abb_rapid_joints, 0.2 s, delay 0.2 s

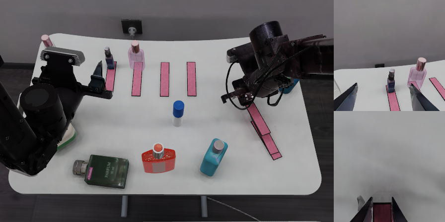R joints 16 110 58 -21 0 -6, 367 -205 50, 27 8 -96, 35 -94 2, 23. L joints -22 117 23 87 -10 -1, 398 171 136, 96 -21 -17, -21 -98 1, 65. Camera -5 -5 691, 45 -1 -89, 0 -100 1
T_ROB_R: MoveAbsJ [15.9,109.8,58.4,-20.6,0.1,-6.1], vmax, fine, tool0;
T_ROB_R: g_MoveTo 22.5;
T_ROB_L: MoveAbsJ [-22.0,117.2,22.7,87.1,-10.3,-0.9], vmax, fine, tool0;
T_ROB_L: g_MoveTo 64.9;

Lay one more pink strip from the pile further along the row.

T_ROB_R: MoveAbsJ [18.3,120.5,76.7,-29.2,2.6,3.7], vmax, fine, tool0;
T_ROB_R: g_MoveTo 12.5;
T_ROB_L: g_MoveTo 65.4;
